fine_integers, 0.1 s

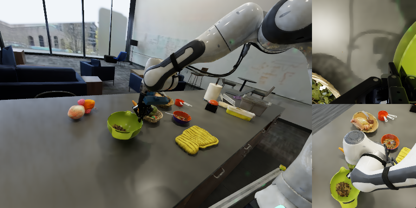R 563 321 83, -2 8 -100, -15 99 8, 5. Camera 25 572 476, 77 -47 -42, -43 -88 21
56255,32065,8276,2333,-31159,-1256,522

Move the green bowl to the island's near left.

56436,32191,8851,2321,-31204,-1363,0
